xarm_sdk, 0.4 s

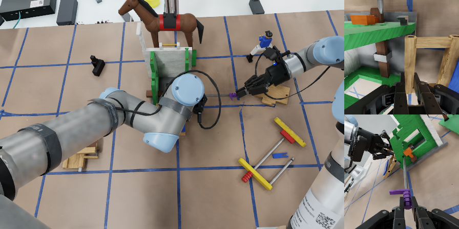R 574 -242 60, -29 88 -39, 77 -3 -64, 15. L 537 38 58, 32 25 -91, -95 3 -32, 16. Camera 175 -20 791, 40 4 -91, -2 -100 -5
right.set_servo_cartesian([574.0, -241.6, 59.6, -121.1, -41.3, 40.0])
right.set_gripper_position(149)
left.set_servo_cartesian([537.4, 38.3, 58.4, -160.4, 14.4, -86.8])
left.set_gripper_position(159)

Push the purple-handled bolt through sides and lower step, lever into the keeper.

right.set_servo_cartesian([575.1, -236.5, 60.7, -120.4, -41.0, 40.0])
right.set_gripper_position(3)
left.set_servo_cartesian([548.3, 37.1, 58.5, -160.5, 14.3, -87.1])
left.set_gripper_position(0)
